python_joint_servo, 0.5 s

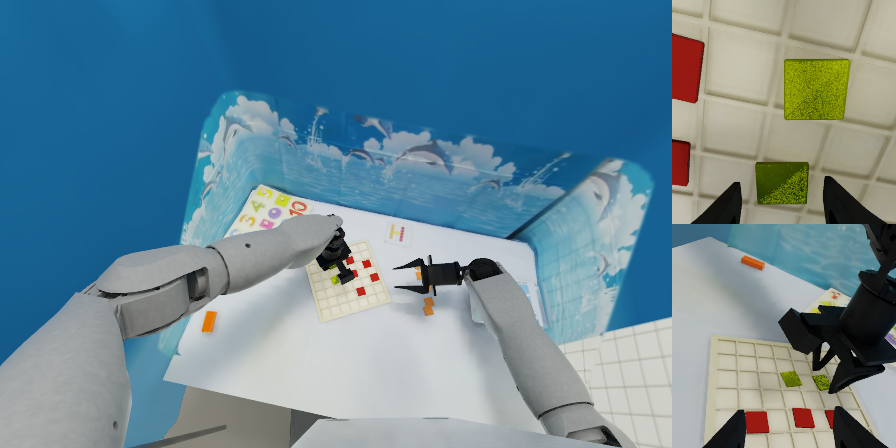R joints 2 -19 10 76 -2 37 78, 437 -104 144, 1 98 -21, 94 6 33, 44. L joints 49 25 -94 -64 -35 -11 56, 533 73 21, -1 0 -100, -46 89 0, 41. Torso joints -111. Base. Head 0 60. Camera 162 59 913, 50 0 -87, -2 -100 -1
right.servo_j([0.042, -0.330, 0.179, 1.327, -0.035, 0.639, 1.358])
right.gripper.move(0.044)
left.servo_j([0.861, 0.428, -1.638, -1.124, -0.615, -0.187, 0.982])
left.gripper.move(0.041)
torso.move(-0.111)
base.move(0.000, 0.000, 0.000)
head.move(0.000, 1.042)

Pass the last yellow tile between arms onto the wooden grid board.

right.gripper.move(0.045)
left.servo_j([0.878, 0.427, -1.592, -1.169, -0.593, -0.178, 1.070])
left.gripper.move(0.042)
